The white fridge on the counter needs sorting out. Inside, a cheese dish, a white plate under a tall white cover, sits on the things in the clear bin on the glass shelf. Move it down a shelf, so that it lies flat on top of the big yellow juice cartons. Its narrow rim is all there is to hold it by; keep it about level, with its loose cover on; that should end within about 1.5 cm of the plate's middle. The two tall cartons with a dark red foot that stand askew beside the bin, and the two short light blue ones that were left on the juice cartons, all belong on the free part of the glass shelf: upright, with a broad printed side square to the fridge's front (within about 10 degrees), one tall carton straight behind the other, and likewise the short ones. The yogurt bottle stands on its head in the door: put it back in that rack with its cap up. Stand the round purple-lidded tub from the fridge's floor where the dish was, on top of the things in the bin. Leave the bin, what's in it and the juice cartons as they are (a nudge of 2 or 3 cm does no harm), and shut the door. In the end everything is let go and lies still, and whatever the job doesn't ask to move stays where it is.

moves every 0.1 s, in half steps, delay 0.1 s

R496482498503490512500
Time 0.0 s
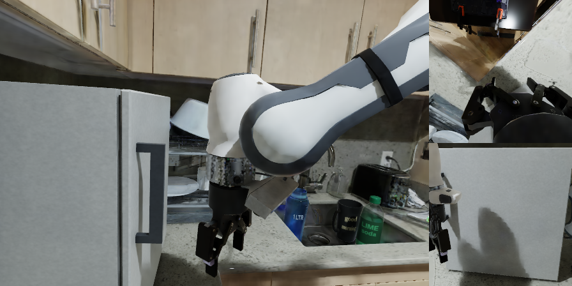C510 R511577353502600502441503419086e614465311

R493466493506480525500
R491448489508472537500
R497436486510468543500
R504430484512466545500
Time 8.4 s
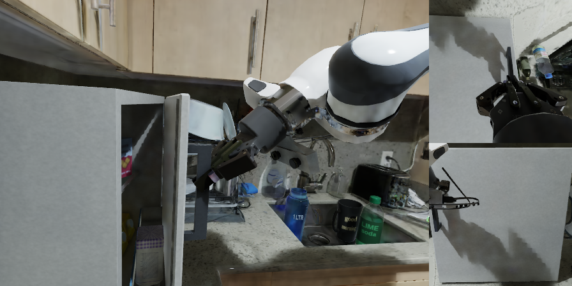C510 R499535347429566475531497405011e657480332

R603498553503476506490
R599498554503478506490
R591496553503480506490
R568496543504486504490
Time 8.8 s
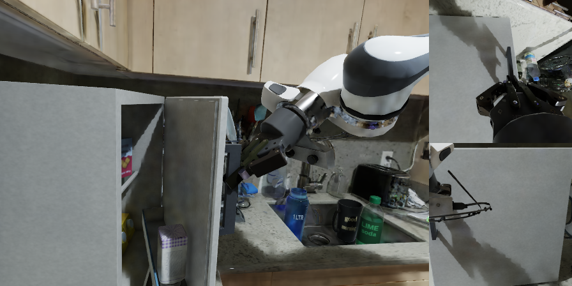C510 R512535353432565466542497409011e666487332

R558496540506488505490
R549498535506488503490
R547498535506488503490
R543498532506490503490
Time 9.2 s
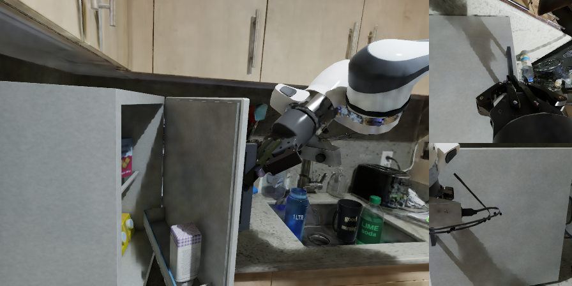C510 R518535356433564462547497412011e670490331

R539496530506490503490
R535496528506492503490
R533496527506492503490
R533496527506494503490
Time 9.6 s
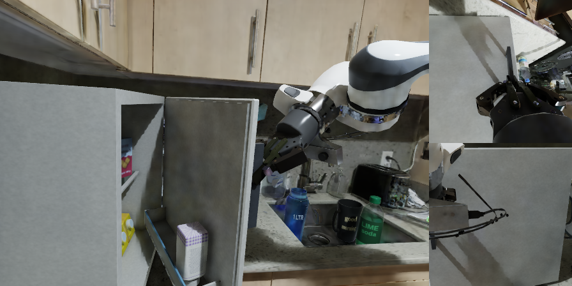C510 R521535359435564459551497414011e671492331

R532496525506494503490
R528496523506494503490
R524496520506496503490
R520496518506498503490
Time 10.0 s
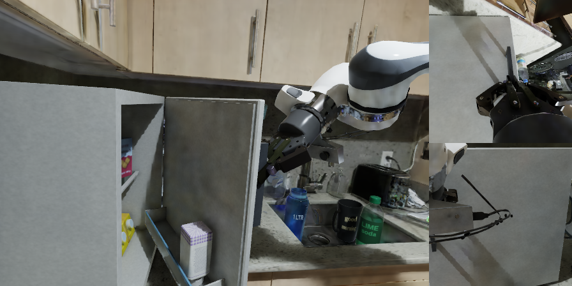C510 R523535360436564458553497415011e672492332

R517496516506498503533
R517496516506498503533
R515496516506498503533
R514502503504498502523
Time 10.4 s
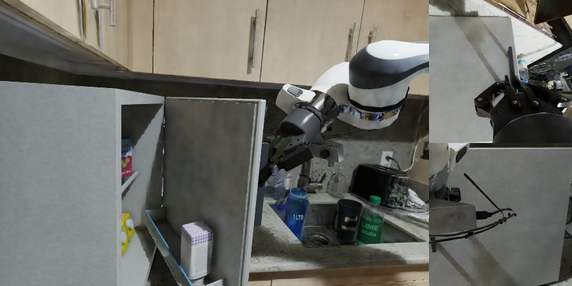C510 R524534363435564460552499414030e672492331

R511506489502496502514
R508506485
R506506484
R503506486
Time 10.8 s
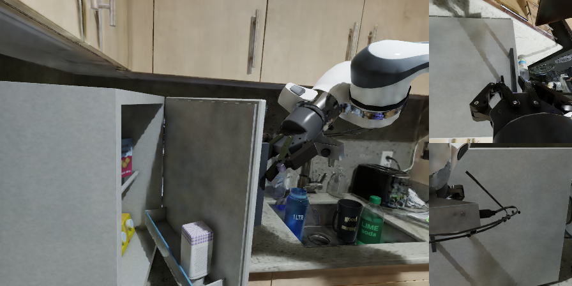C510 R525534363435564459553500415044e673493331

R501506490
R501504494
hold
hold
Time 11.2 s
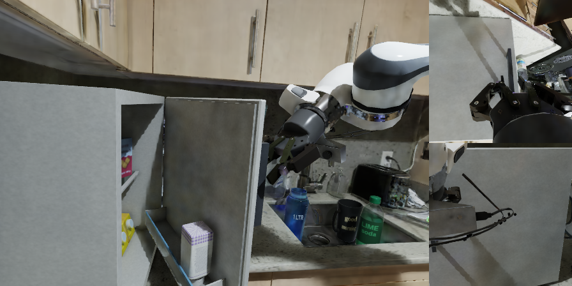C510 R526535361435564458554500416044e673494331

R498500504
R498500504
R498500504
R498500504
R498500504
R498500504
R498500504
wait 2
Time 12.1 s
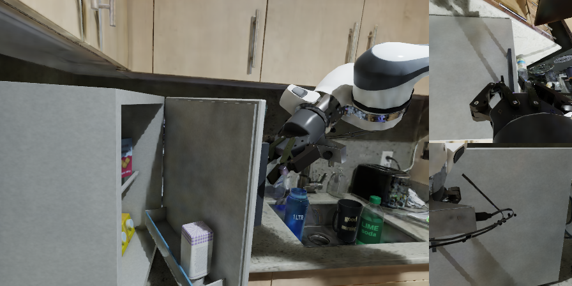C510 R526534362435564459553500415044e674494330

hold
R523486508503504494500
R549472517505510488500
R572456523508514483500
R563456516506512484500
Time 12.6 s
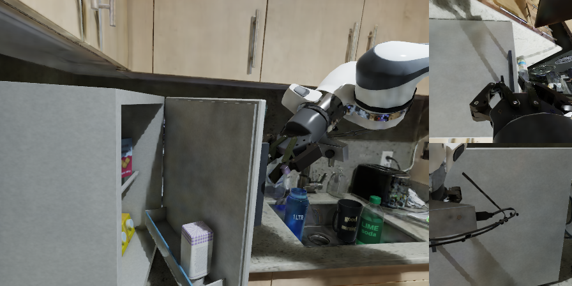C510 R529533364436567463551501414044e675495326

R553448491504524484493
R539446468502534482493
R530446443502544480487
R523452428502550478494
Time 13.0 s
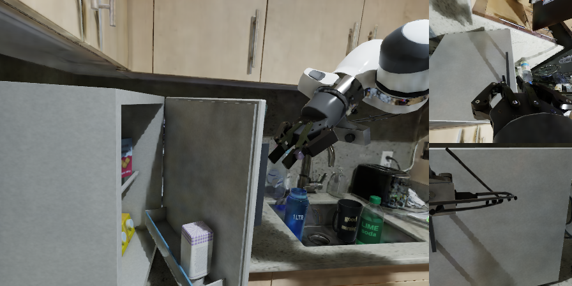C510 R535525364436572474538500407035e677497315

R518458421502554480488
R514462419500554482494
R508466420497556486488
R502468424493556489493
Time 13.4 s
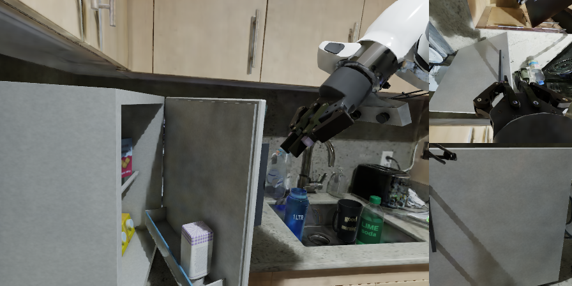C510 R536518354438578494511502401023e677500300

R493474433491556491490
R484478438491556493495
R475484445490556495493
R467484452488558497500
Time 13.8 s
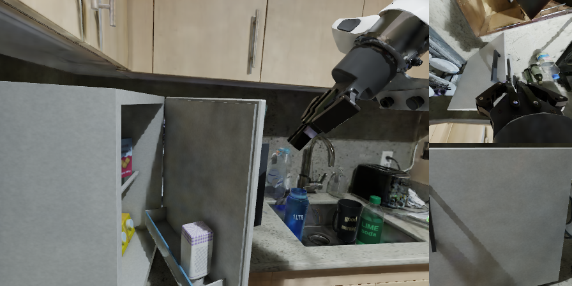C510 R534515346442581510484500401012e674502288

R458482460488558499494
R447480465488558501500
R439480468488558503494
R433482471488556503500
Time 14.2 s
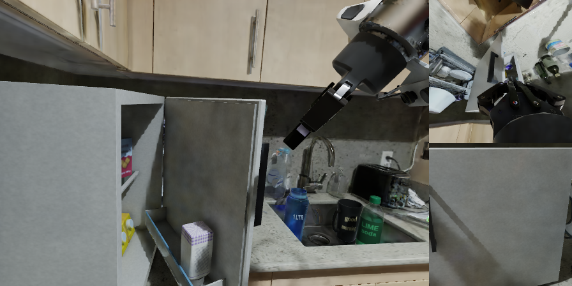C510 R530514341446581524456497410006e667502278

R430484475487556505495
R430484479487556505500
R431486485487556507500
R433486491487556509500
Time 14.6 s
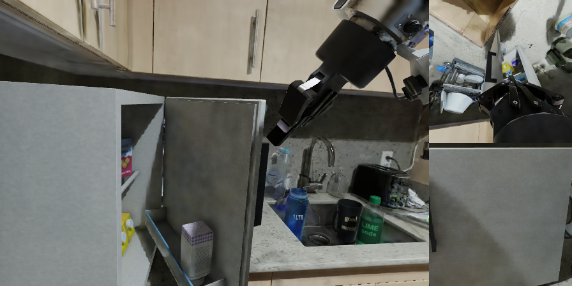C510 R522512339453580537433494426001e658499270

R436486498487554513500
R437486504486554515500
R441486508486554517498
R442486512486554517498
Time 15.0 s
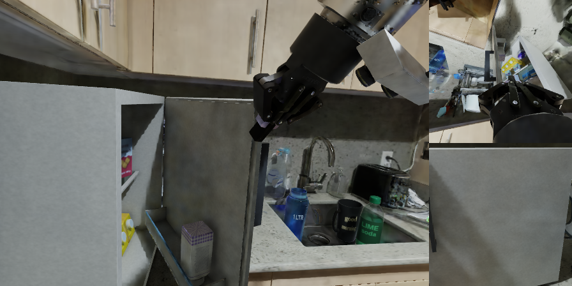C510 R516511342459579547416487448001e647498263

R444488517488554517498
R446488519488552519498
R450490521488552519498
R453492523488552519498
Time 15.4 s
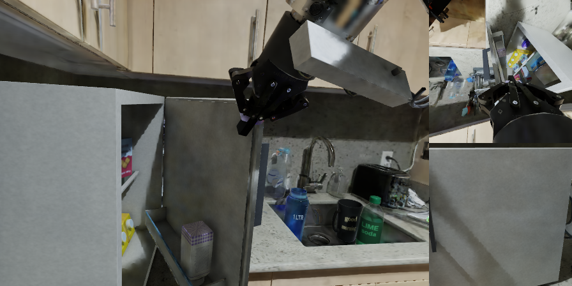C510 R511510347466576555406478473001e635497258

R465494527488552519498
R477498530488552521498
R499502530488548519498
R517504532490542515498
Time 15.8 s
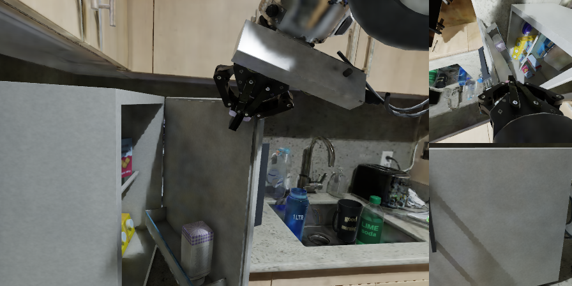C510 R509509354473574561405468497001e626497255

R540508540492538515498
R555510550494538516498
R554512542497532514498
R559514548497532514498
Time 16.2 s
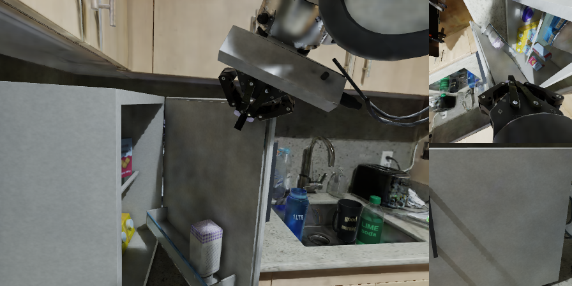C510 R515510361479574564409462514001e621499253

R563516555498532518498
R564516561500534520498
R563518571502532522498
R561520574502532524498
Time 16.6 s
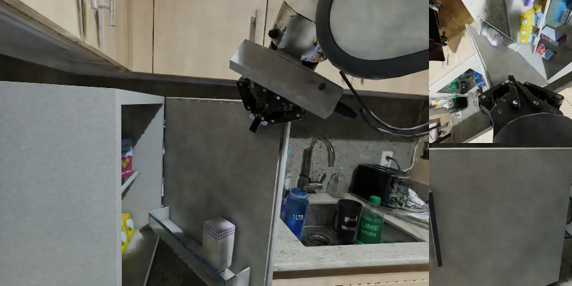C510 R524511370483573566415455527001e619502250

R559520576501532526498
R545516557500524520498
R538516558500522522498
R534516564499522526498
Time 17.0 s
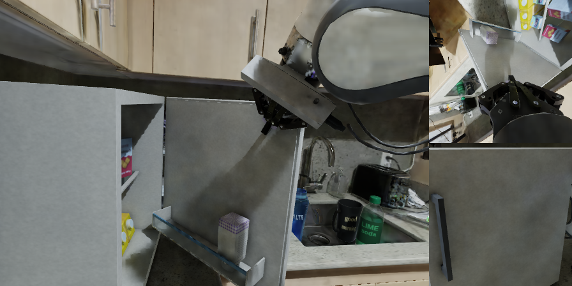C510 R531514381486571569423448537001e616503249

R535518572501522530498
R530518561500518524498
R529520567499518526498
R525520573497516528498
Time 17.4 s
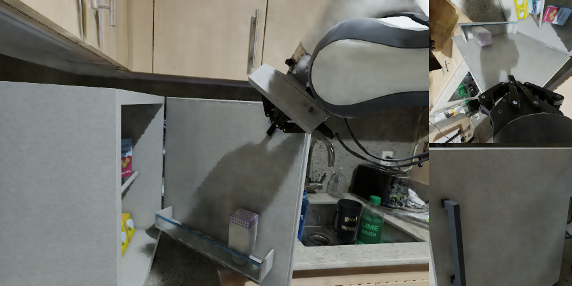C510 R537515391485567572433439542001e612503250

R522522583497516532498
R513522570495512528498
R509526575493510527498
R504526581493506531498
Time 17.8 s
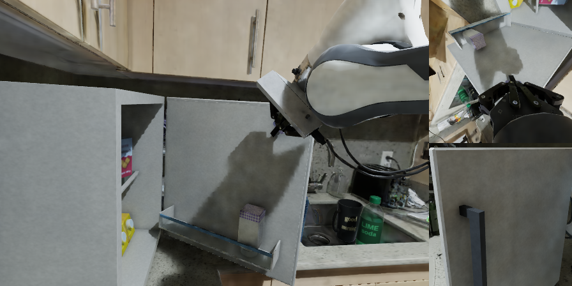C510 R541517402482564574443431545001e609499252

R501526591492504535498
R498524576491502529498
R496528582489498527498
R491528588489496529498
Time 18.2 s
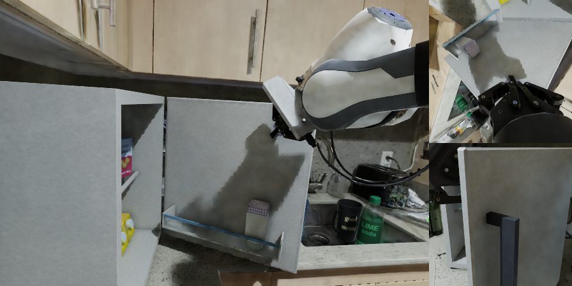C510 R543520413475562575454425547001e609490260

R486528595491494533498
R484526579489494529498
R474530582487490531498
R465528585487488533498
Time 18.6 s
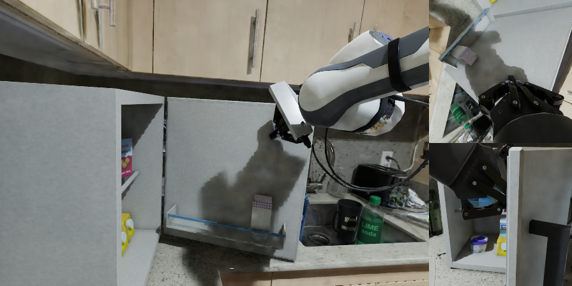C510 R546523425467559573463420547001e612479274

R456524594486486537498
R460522578487488529498
R455524584485488527498
R451524592483488528498
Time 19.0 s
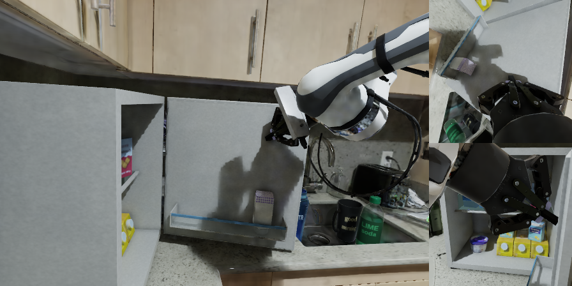C510 R544526435454557569472418549001e620470293

R449518589485488531498
R446518597483486532498
R441520603483486532498
R436518602481486530498
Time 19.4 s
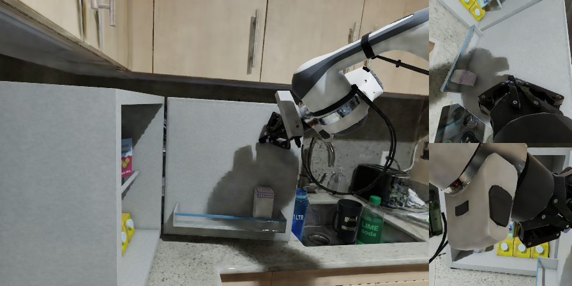C510 R541530446442554561482418555001e625466311

R432512600481484530498
R430508598481484530498
R428506597483484530498
R429504547477488526514
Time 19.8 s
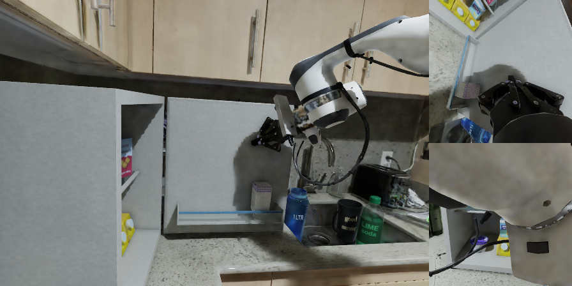C510 R536533457430550550489422562001e621466324

R428504497474490521511
R426500454470492519508
R427496424466494521511
R435496407462492520512
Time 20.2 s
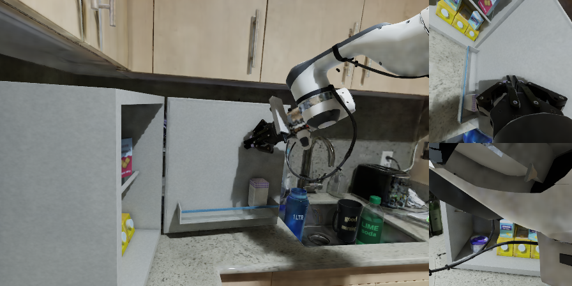C510 R529535457425550543493429570014e616466328

R442498396462492520510
R447498386460490520513
R450496380460490522512
R452496381462490520511
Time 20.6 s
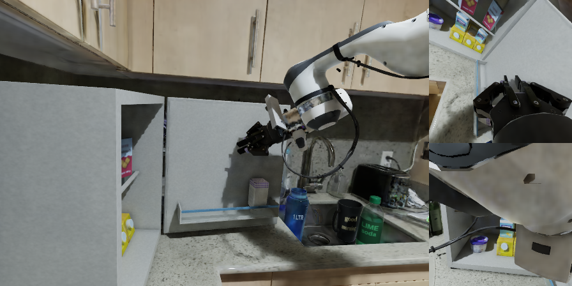C510 R522537445420551532496441581036e619466326

R454496379460490520513
R452496377460490520513
R454496381460492518512
R454494381460492518515
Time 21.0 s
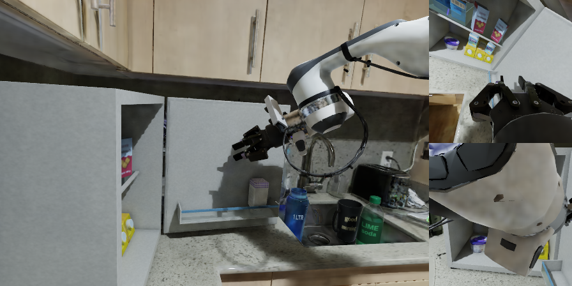C510 R517539432416549522497455589050e623466322

R454494379458492520512
R453492383460492520512
R453492383460492520516e527504473
R453492385460492520512e525504474
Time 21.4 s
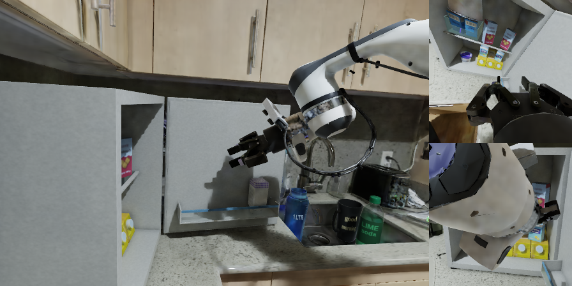C510 R512540418412547511496470595064e626466320

R457490391460494520510
R468488416468496517500
R473486427472496515513
R473484431474496516513
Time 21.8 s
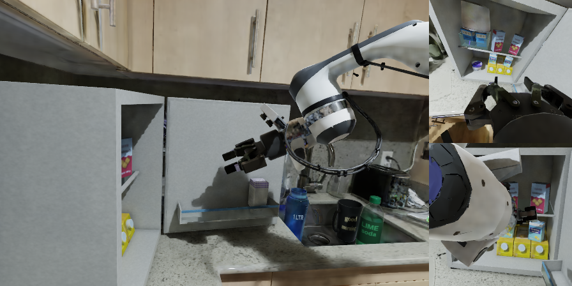C510 R508542407410543503495483598076e628467318

R473484433475496514510
R472484437477496514500
R476484443479496512500
R477482449481498512500
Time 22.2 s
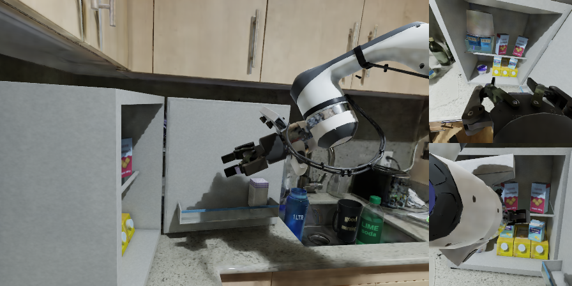C510 R506542402408540499494490599087e629467317

R479482454481498510500
R479482454483498510500
R478482456483496510500
R478482458483496510500
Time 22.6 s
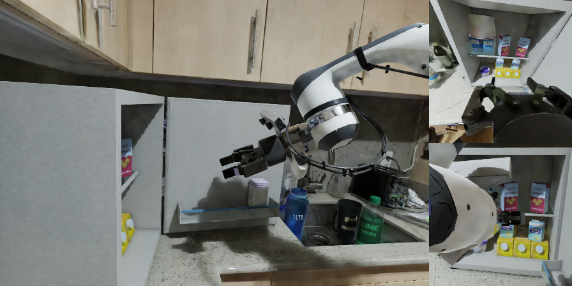C510 R505542398408539497494494600087e630467317

R481482464485498509500
R483480470487498509500
R485480472489498507500
R486480475489498507500
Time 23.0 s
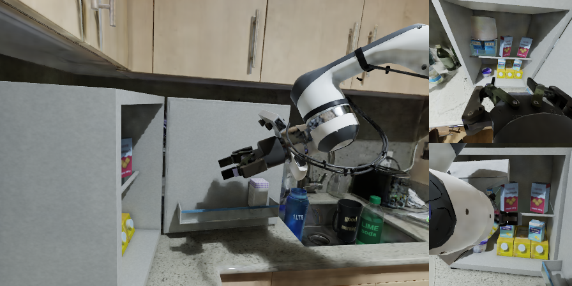C510 R504542397408538496494496600087e630467317

R486480475489498507500
R486480475489498507500
R488484479491500507500
R493490485496500504500
R497496492
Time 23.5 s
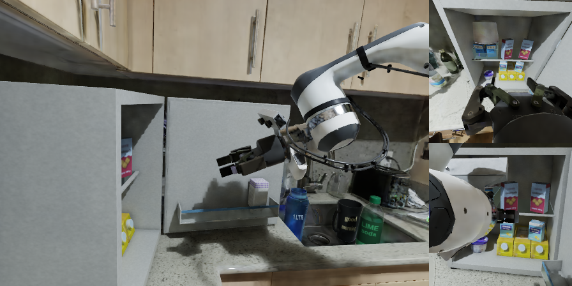C510 R503540394407535494493499600087e631467317

hold
hold
hold
hold
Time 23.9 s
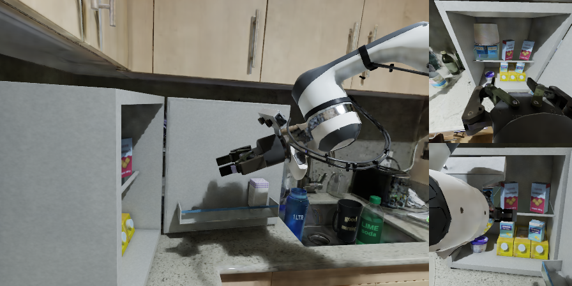C510 R503540394406535494493500600087e631467317

R471500507500492502500
R440500512499484506500
R415500522499478508500
R398506538499474506500
R389514549501474506500
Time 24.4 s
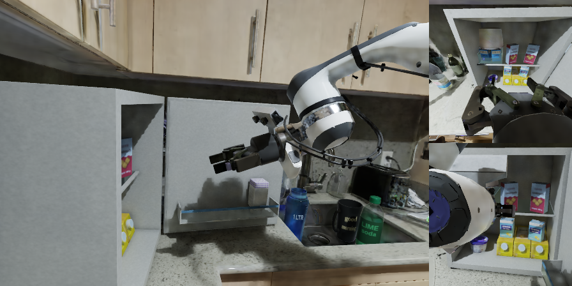C510 R495537391406530484484502599087e625466321

R384518553502474504500
R382520553504474504500
R382518551504472504500
R384518551503472506500
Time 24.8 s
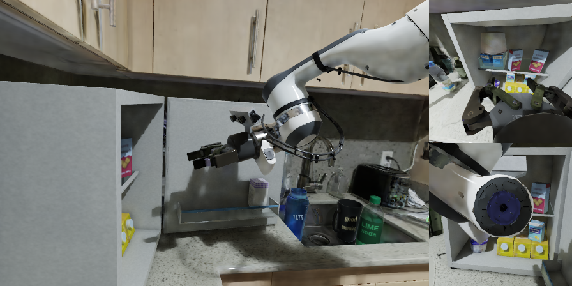C510 R481537394408525471471503596087e608466330

R384518551503472506500
R385520549503472506500
R391522547505474507500
R415522542506480505500
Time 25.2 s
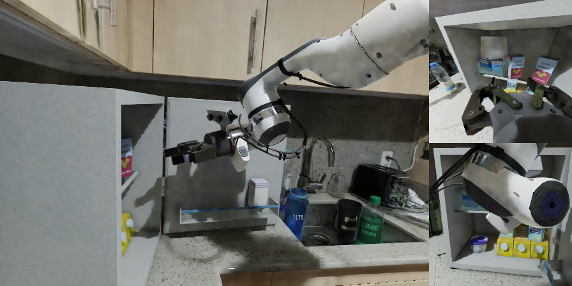C510 R467536397411521459458503591087e592470338

R428522539504482502500
R440518536504484502500
R446514535502486502500
R451514531502488502500
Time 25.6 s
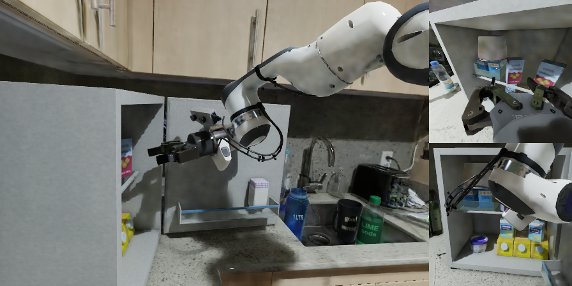C510 R458536399414519452452500587087e581475343

R455516528500488500500
R461516524500490500500
R465516525500492500500
R468516523500492500500
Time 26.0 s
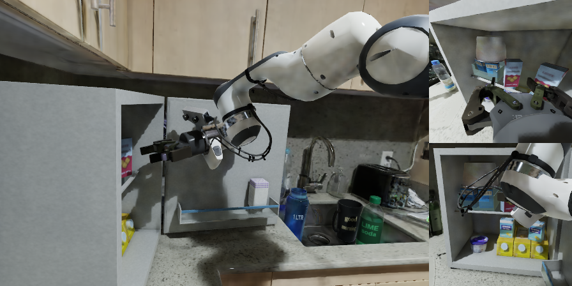C510 R454536401416518449448499585087e576479346

R470516521498492500500
R470516519498492500500
R476516520498494500500
R482516518
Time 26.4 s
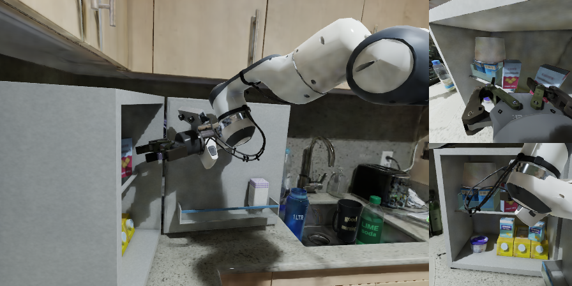C510 R451536401417517447446499584087e574481348

R486516517
R490514515
R491514513
R491514513
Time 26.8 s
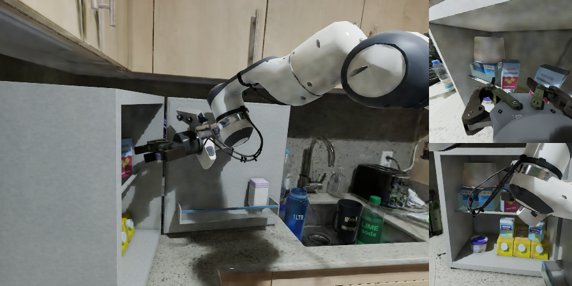C510 R450537402417517446445499584087e572482349

R493514511
R493510507
R496506504
hold
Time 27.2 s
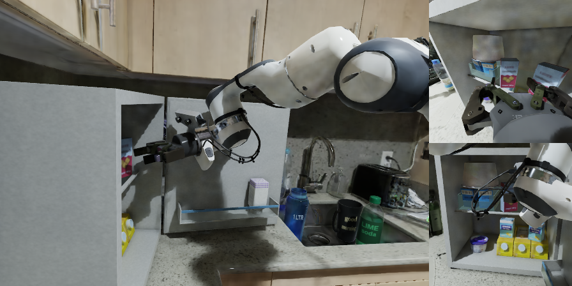C510 R449539403418517445445500583087e571484350

hold
R502496498
R504498498
R504498498
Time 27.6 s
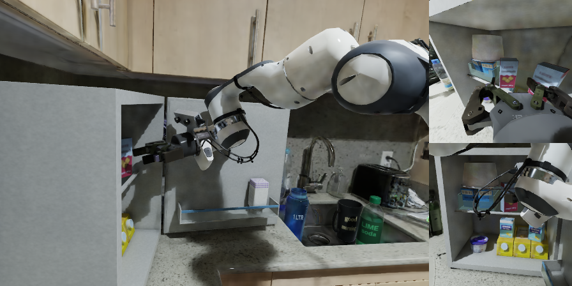C510 R449538404418517445444500583087e570484350

R504500498
R504500498
R504500498
R504500498
R504500496
R480504480502504498500
R461506466502508498500
R457508464502510498500
R454508461502510498500
R459508468500510500500
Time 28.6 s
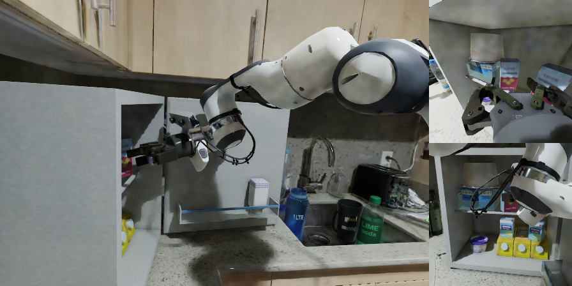C510 R443539399418518446445499584087e570484349

R464506474500510500500
R470506481500508500500
R473506485500508500500
R481506490500508500500
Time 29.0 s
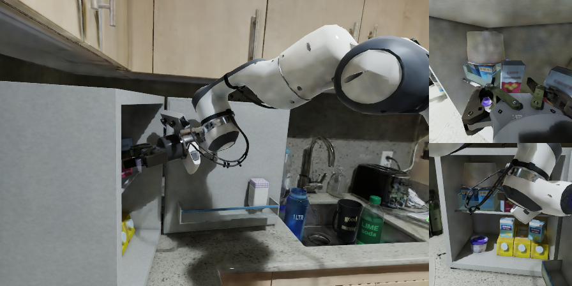C510 R439540396417518447446500584087e568484348

R480508494500508500500
R480508494500506498500
R479510492500506498500
R477510492500506498500
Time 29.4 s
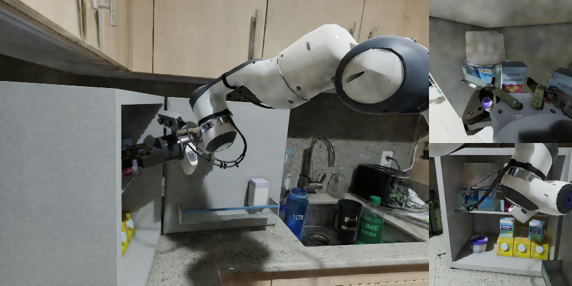C510 R437540394417518447446500584087e568484347

R475510493502506500500
R478510496502506500500
R482510500502506500500
R485510505502506500500
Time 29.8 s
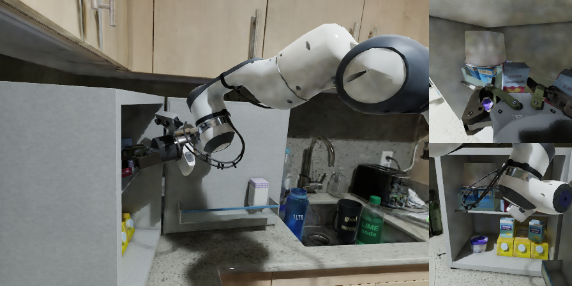C510 R436540393417517447446500584087e568484347

R487510505502506500500
R487510505502506500460
R490510503502504500460
R492508501502502500460
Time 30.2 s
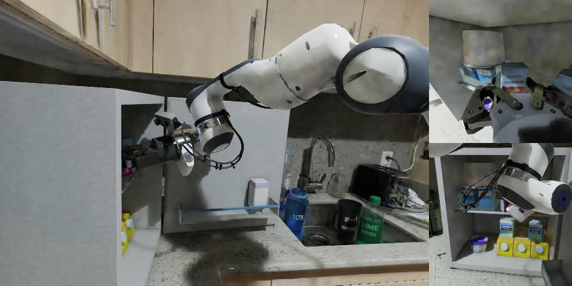C510 R435541393416518449448500586074e567485346

R496506502502502500460
R500502498502500500460
R500504498502500500460
R500504498502498500460
